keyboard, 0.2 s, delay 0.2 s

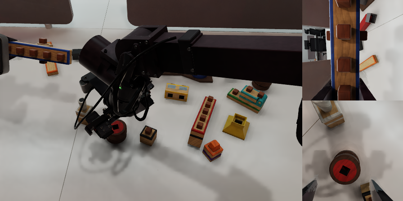R -64 462 356, -20 96 21, 71 -1 71, 73. L -312 356 483, 51 47 72, -10 87 -49, 31. Camera 533, 2 74 68, 100 -2 0

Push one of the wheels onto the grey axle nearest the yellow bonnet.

R> a3 f11 w3 x1 L> x31
